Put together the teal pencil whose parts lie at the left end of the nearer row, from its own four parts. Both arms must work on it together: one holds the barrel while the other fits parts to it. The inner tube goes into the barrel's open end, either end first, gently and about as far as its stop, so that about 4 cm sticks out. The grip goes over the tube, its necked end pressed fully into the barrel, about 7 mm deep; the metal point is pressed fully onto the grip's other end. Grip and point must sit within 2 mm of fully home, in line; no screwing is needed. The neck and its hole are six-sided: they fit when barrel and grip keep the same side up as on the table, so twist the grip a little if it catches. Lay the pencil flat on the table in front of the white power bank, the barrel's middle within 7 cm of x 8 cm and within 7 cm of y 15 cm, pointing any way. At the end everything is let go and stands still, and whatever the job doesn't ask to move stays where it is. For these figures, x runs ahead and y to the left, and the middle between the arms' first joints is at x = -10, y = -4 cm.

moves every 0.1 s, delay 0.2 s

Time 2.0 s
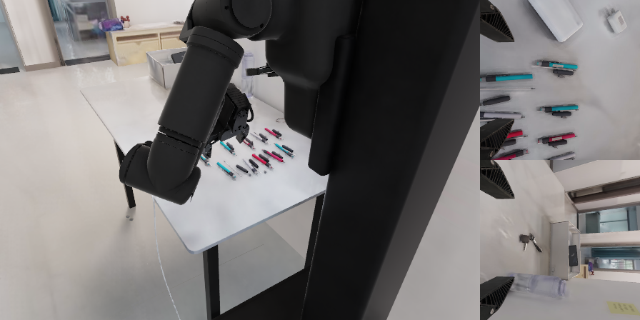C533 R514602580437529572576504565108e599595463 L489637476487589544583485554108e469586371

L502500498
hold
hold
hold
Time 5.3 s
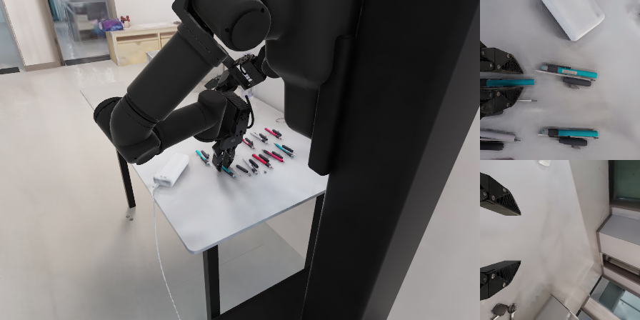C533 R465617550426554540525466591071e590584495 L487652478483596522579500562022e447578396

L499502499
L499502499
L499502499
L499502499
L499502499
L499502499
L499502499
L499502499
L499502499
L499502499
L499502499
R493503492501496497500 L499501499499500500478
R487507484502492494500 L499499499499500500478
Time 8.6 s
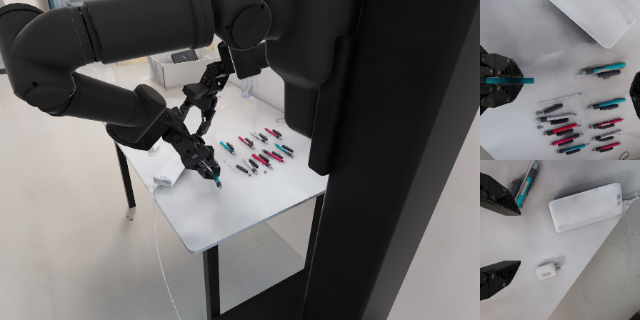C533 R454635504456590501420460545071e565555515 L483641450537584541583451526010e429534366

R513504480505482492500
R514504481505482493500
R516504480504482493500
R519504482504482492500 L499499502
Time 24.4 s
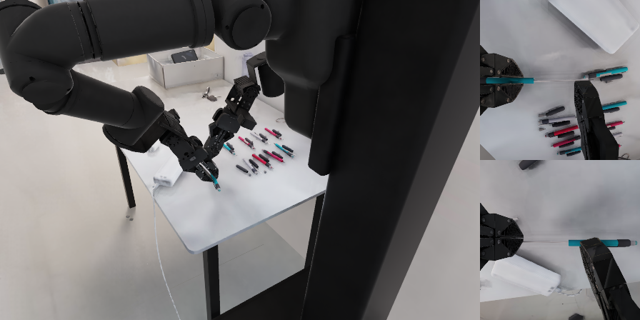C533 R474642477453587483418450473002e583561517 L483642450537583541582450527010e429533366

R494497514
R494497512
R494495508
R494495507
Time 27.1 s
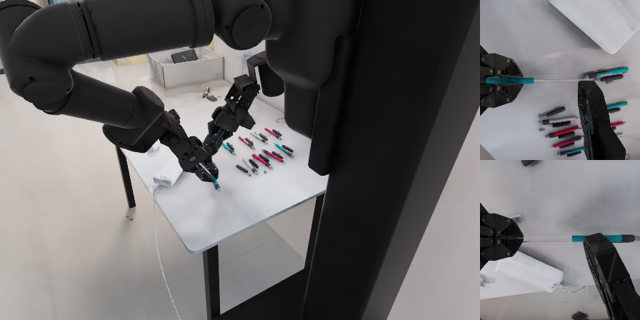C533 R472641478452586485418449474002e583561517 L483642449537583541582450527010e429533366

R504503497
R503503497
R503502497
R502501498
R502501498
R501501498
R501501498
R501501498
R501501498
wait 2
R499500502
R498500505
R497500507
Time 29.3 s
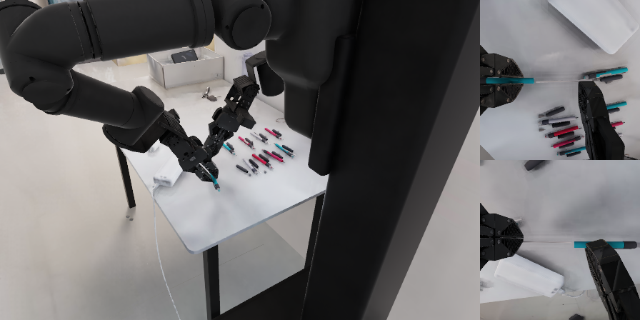C533 R473643479453587483417450473002e582560518 L482642449537583541582450527010e429533366

R495496508
R496497506
R497498504
R498499502
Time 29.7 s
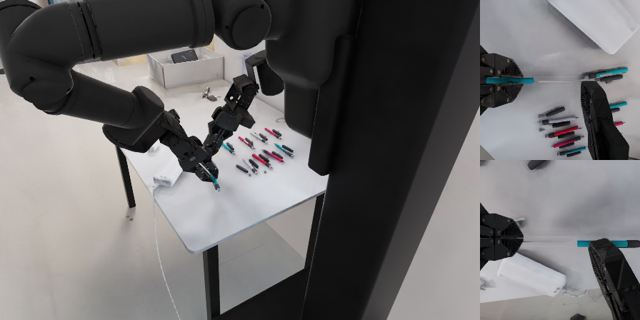C533 R473642480453587484418450473002e582560518 L483642449537583541582450527010e429533366

R499499502
hold
hold
hold
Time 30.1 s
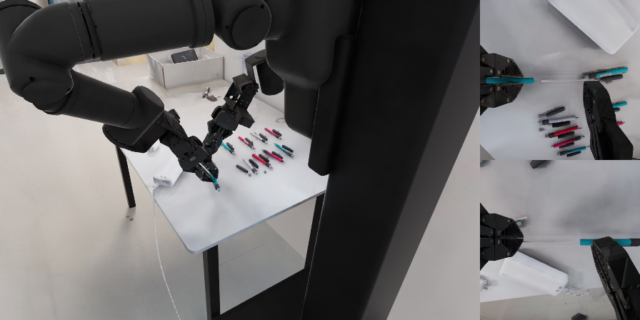C533 R472642481453587484418450474002e582560518 L483642449537583541582450527010e429533366

hold
R501500498
R502500497
R502500495
R503501494
R504502493
R504502493
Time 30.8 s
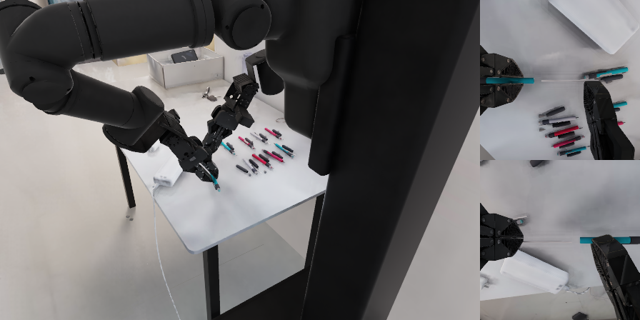C533 R472641481452586485418449474002e582560518 L483642449537583541582450527010e429533366

R504503494
R504503495
R504503495
R504502494
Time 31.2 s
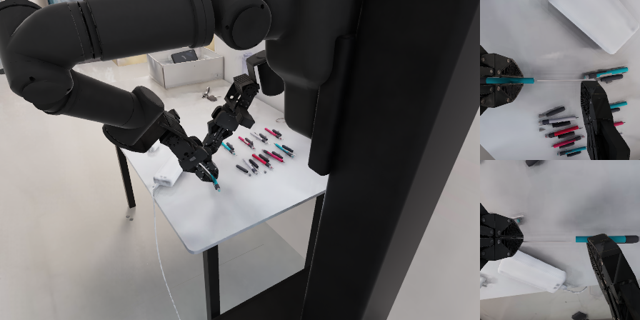C533 R472641479452586485418449474002e583561517 L483642449537583541582450527010e429533366

R504502494
R504503495
R504503496
R503503497
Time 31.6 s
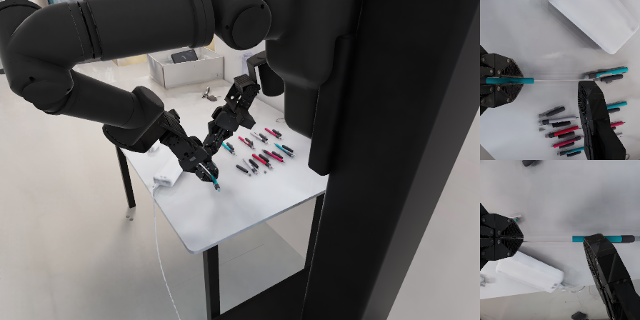C533 R472641478452586485418449474002e583561517 L483642449537583541582450527010e429533366

R503502497
R503502497
R503503497
R503502497
R502502498
R501501498
R501501498
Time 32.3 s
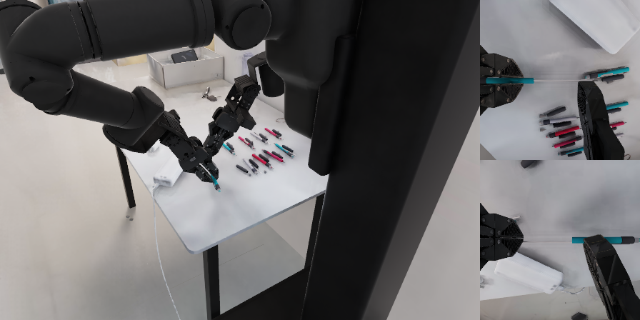C533 R473641478452586485418450474002e583561517 L483642449537583541582450527010e429533366

R501501498
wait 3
R500500502
R499500505
R497500508
R495498511
R495497513
R495497514
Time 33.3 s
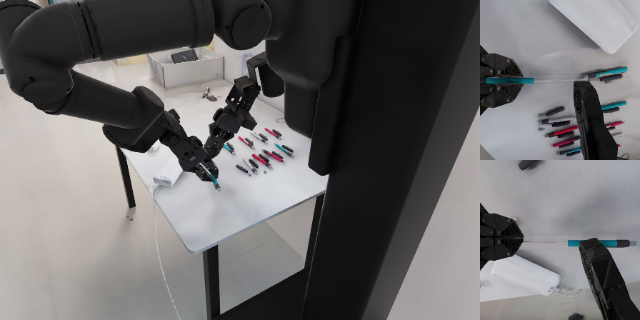C533 R474642477453587483418450473002e583561517 L483642450537583541582450527010e429533366

R494497515
R495497512
R495496509
R495496507
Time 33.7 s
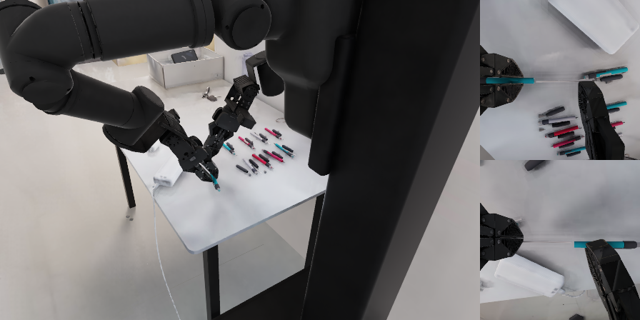C533 R473642479453587483417450473002e582560518 L483642449537583541582450527010e429533366

R495496507
R495496507
R495496507
R496496506
R498498504
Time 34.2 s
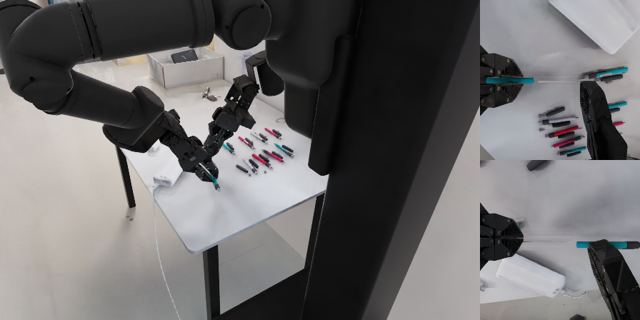C533 R473642480453587484417450473002e582560518 L483642449537583541582450527010e429533366

R499499502
hold
hold
hold
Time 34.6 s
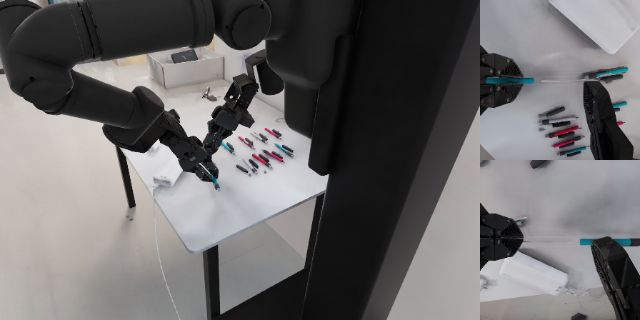C533 R472642481452587484418450473002e582560518 L483642449537583541582450527010e429533366

R500501498
R501501496
R502501493
R503501492
R503502493
R503502494
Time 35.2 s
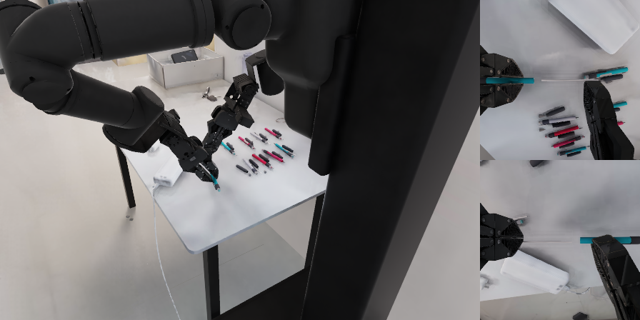C533 R472641481452586485418449474002e582560518 L483642449537583541582450527010e429533366

R503502495
R503502496
R503503497
R503503497
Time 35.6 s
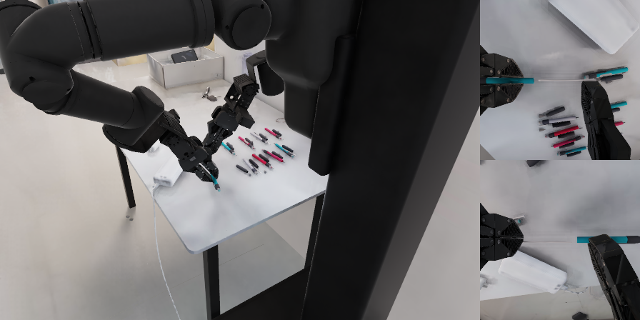C533 R472641480452586485418449474002e583561517 L483642449537583541582450527010e429533366

R502502498
hold
hold
hold
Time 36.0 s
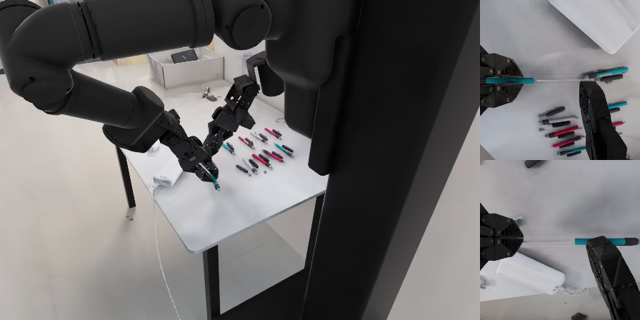C533 R473642479452586484418450474002e583561517 L483642449537583541582450527010e429533366

R501500498
R501500497
R501500496
R501500496
R501500496
R501500496
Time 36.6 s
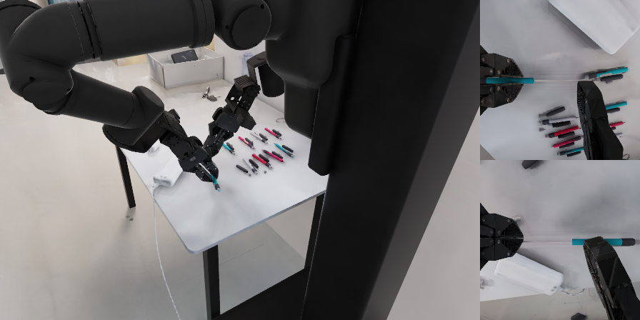C533 R473642478452587484418450474002e583561517 L483642449537583541582450527010e429533366

R501500498
hold
hold
hold
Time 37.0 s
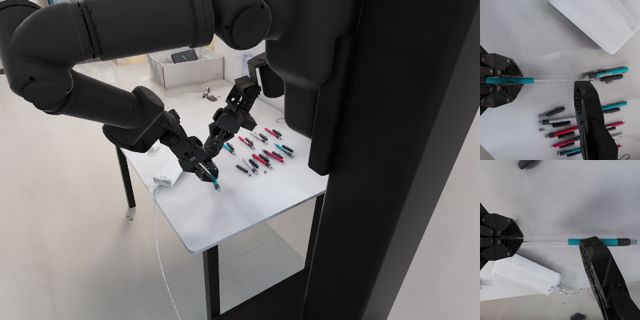C533 R474642477452587484418450473002e583562517 L483642449537583541582450527010e429533366

hold
R502500493
R504500486
R507500478
R507500477
R506500479
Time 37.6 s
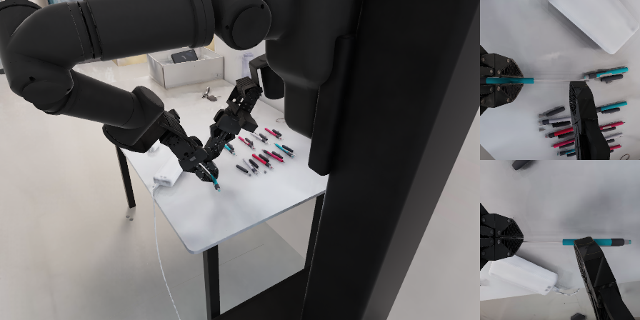C533 R475642474452587485418450474002e583562516 L483642449537583541582450527010e429533366

R503500487
R502499489
R502499490
R502500488
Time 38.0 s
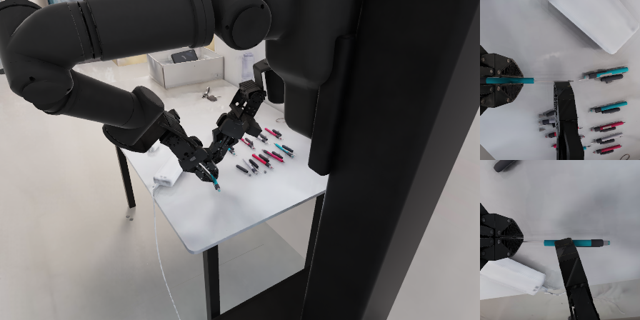C533 R477642468452587485417450474002e584565515 L483642449537583541582450527010e429533366

R502500490
R502499490
R502499490
R502500491
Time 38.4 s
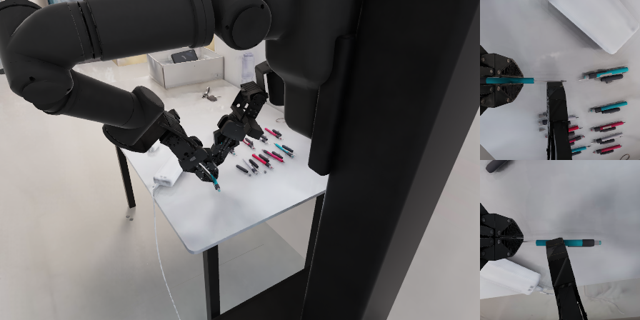C533 R478642464452587485417450474002e584566514 L483642449537583541582450527010e429533366

R501500493
R500500496
R499499498
hold
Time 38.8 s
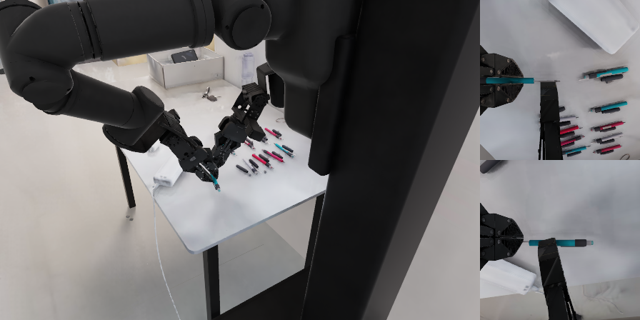C533 R479642462452587485418450474002e584566514 L483642449537583541582450527010e429533366

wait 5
R500500500500500500540
R500500500500500500540
R500500500500500500535
R500500500500500500517
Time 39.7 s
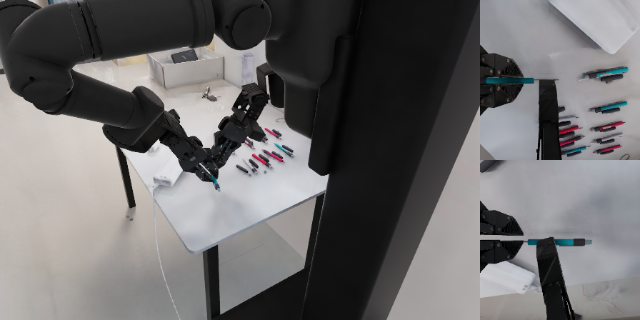C533 R479642461452587484418450474018e584567514 L483642449537583541582450527010e429533366

R500500500500500500506
hold
hold
hold
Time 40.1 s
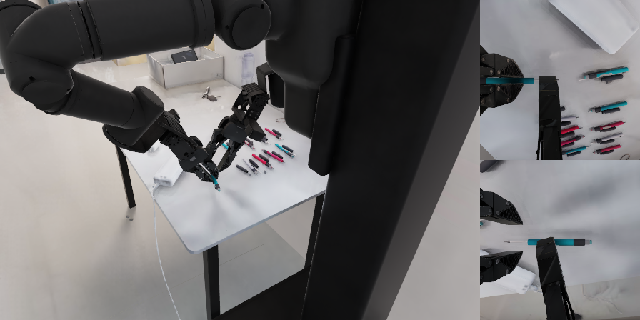C533 R479642461452587484418450474043e584566514 L483642449537583541582450527010e429533366

hold
R507493502501498499500
R514485504502497498500
R520489509504494494500
R524496511506490490500
R521502517508489489500
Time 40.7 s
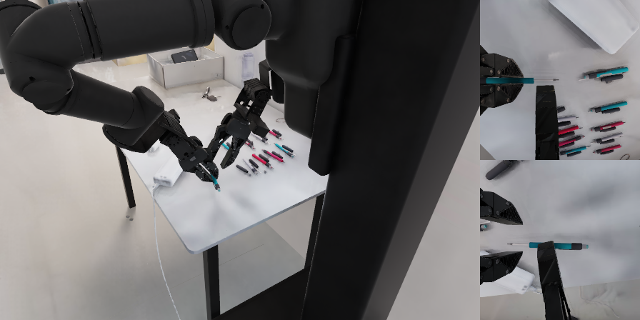C533 R483639462456588484417453469043e585564516 L483642449537583541582450527010e429533366

R519506519508489489500
R516509520508489489500
R515509520508489489500
R513509519507490489500
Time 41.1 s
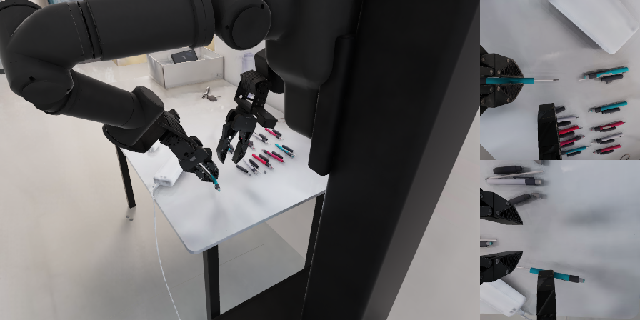C533 R492640467473596488417471452043e582557520 L483642449537583541582450527010e429533366

R511508517506491491500
R509506514505493493500
R505504509503496496500
R504503507502497497500
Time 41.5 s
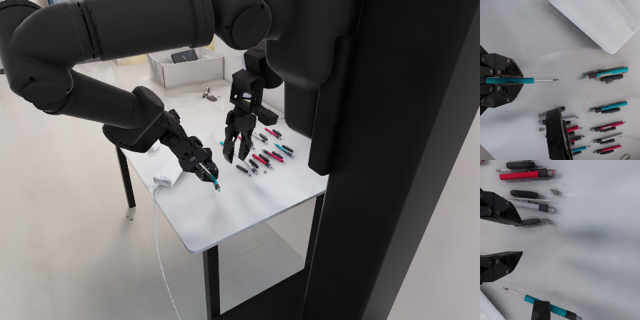C533 R497643474489599494422487439043e576552521 L483642449537583541582450527010e429533366

R506504506502497496500
R506504507503497496500
R505503506503496497500
R505503506502496497500
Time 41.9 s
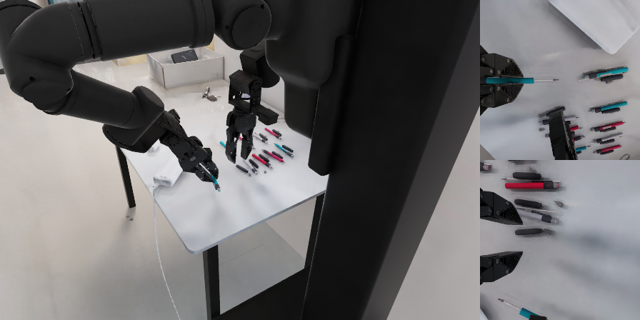C533 R500645476494600497425494435043e573550521 L483642449537583541582450527010e429533366

R505503507502497496500e497502498
R504503506502498497500e498504498
R500502501
hold
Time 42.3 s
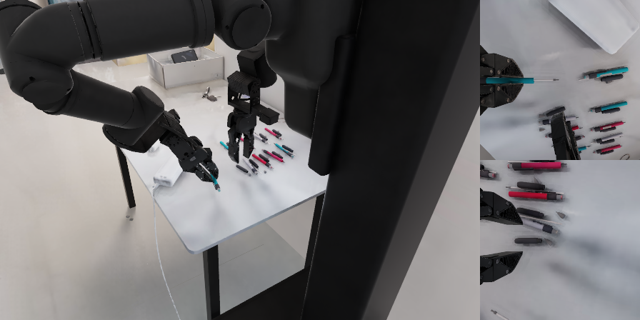C533 R502646479499600500428500431043e572550521 L483642449537583541582450527010e429533366

hold
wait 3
R500505501500500500476
R500509501500500500476
R500508499500500500482
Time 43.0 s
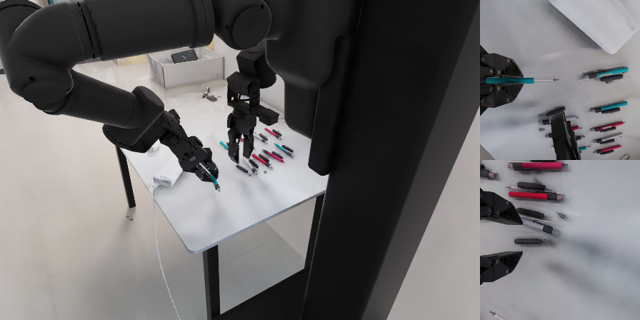C533 R502646479500600500428500431041e572550520 L483642449537583541582450527010e429533366

R501508498500500499493
R501508499
R501509500
R501509499
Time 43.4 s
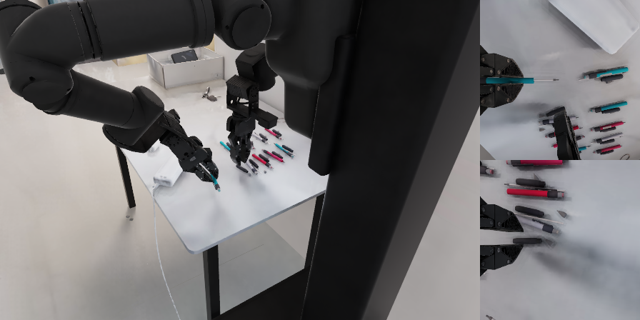C533 R501649479500600501428500431020e571552519 L483642449537583541582450527010e429533366

R501509499e503509497
R501508499e503509497
R501504499
hold
